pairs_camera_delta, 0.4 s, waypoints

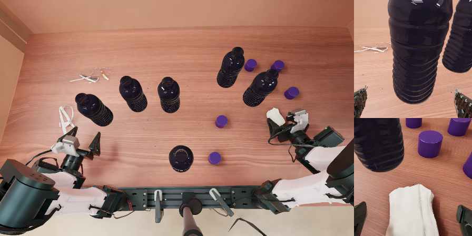R 409 1 780, -24 -67 70, 96 -27 8, 91. L -335 54 728, 24 -87 43, 97 22 -11, 91. Camera 787, -2 -31 -95

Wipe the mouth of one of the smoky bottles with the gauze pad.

R: position x=-1 y=-4 z=-1 rotation rx=+0.4 ry=-0.6 rz=-0.2 | L: position x=+2 y=-2 z=+0 rotation rx=+0.1 ry=+0.4 rz=+0.5
